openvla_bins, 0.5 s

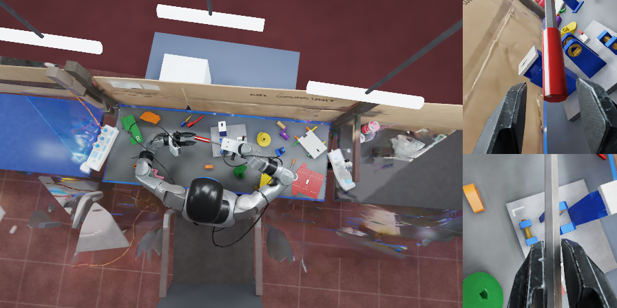R -7 -34 1129, -52 -13 84, 26 -97 1, 11. L -172 -71 1158, 99 -7 15, -5 73 68, 34. Camera 1270, 0 -15 -99

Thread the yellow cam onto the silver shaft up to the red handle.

128 128 128 128 128 128 0 145 131 132 129 130 126 111
